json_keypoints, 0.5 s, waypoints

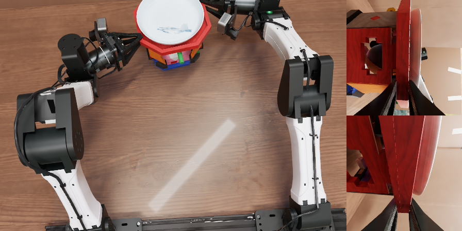R 605 -52 166, 19 98 -4, 1 4 100, 16. L 494 133 165, 49 -87 -5, 2 -4 100, 16. Camera 30 52 850, 33 0 -94, -6 -100 -2
{"right": {"points": [582.6, -169.3, 170.6, 605.2, -52.3, 148.0, 605.6, -50.9, 183.6]}, "left": {"points": [435.2, 237.1, 170.4, 494.9, 132.2, 182.6, 494.1, 133.7, 146.9]}}

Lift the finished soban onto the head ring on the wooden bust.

{"right": {"points": [569.3, -172.2, 167.4, 592.5, -55.0, 152.7, 592.5, -54.2, 172.7]}, "left": {"points": [422.9, 234.4, 166.9, 482.4, 129.8, 171.8, 482.2, 130.7, 151.8]}}
